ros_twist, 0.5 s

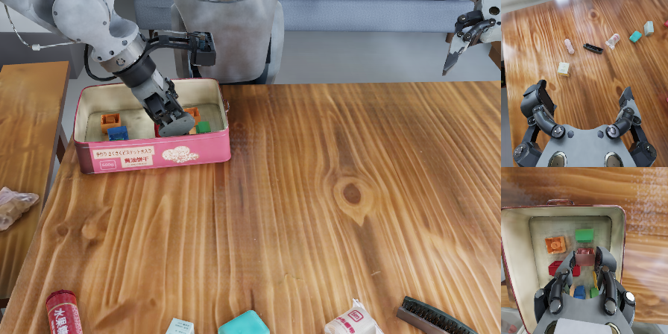R 282 -74 44, -5 50 -87, 99 10 0, 35. L 457 343 215, 78 -22 -59, -29 -96 -2, 121. Camera 992 -11 524, -78 6 -63, 6 100 1

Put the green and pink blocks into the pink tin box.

right_twist: {linear: {x: 0.001, y: -0.001, z: -0.003}, angular: {x: 0.00, y: 0.01, z: 0.00}}
right_gripper: {position: 0.043}
left_twist: {linear: {x: 0.000, y: 0.000, z: 0.000}, angular: {x: 0.00, y: 0.00, z: 0.00}}
left_gripper: {position: 0.121}
